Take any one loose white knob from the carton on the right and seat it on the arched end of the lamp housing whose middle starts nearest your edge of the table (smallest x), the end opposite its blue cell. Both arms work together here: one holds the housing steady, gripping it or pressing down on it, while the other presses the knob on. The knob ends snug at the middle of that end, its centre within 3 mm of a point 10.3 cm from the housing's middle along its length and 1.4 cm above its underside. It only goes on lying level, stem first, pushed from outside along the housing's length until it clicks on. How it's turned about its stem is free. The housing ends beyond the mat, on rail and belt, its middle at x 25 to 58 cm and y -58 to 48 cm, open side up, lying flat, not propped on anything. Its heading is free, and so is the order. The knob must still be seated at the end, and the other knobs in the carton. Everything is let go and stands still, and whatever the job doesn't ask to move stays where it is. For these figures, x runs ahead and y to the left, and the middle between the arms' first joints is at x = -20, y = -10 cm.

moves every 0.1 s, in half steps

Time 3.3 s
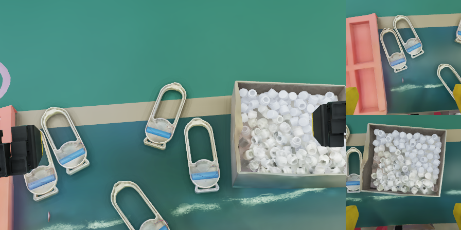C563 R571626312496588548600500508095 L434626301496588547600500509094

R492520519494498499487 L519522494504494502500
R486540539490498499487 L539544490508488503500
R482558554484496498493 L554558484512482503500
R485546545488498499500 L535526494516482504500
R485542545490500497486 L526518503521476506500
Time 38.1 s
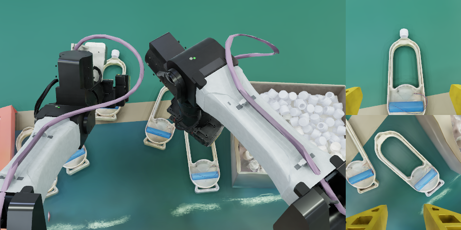C563 R513664324510599509577498437036 L459674361505565575600499495087

done
